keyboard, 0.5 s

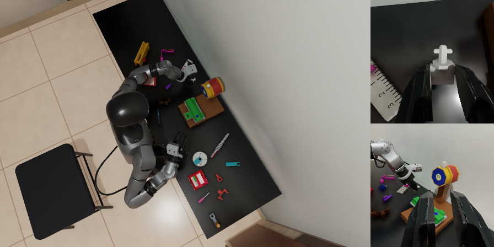R -13 1017 248, 31 -5 95, 93 -17 -32, 18. L 31 1208 596, 57 81 14, 33 -7 -94, 26. Camera 1257, 0 96 28, 100 0 0

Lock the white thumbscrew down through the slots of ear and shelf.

R> a3 r28 w9 i1 q1 l1 x1 L> a9 r9 s6 k1 e2 l6 x26
